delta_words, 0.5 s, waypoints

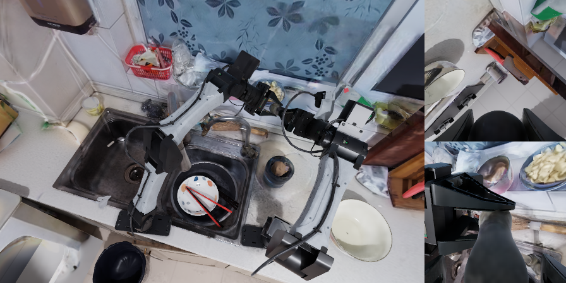R 251 543 423, -41 45 79, 84 53 14, 69. L 225 584 485, 86 50 -10, 45 -67 59, 36. Camera 1065, 2 85 52, 100 -3 0

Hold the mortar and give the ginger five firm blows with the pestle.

R right 1 down 2 away 7 tipaway 1 cw 1 open 1 L right 0 tipaway 0 close 36
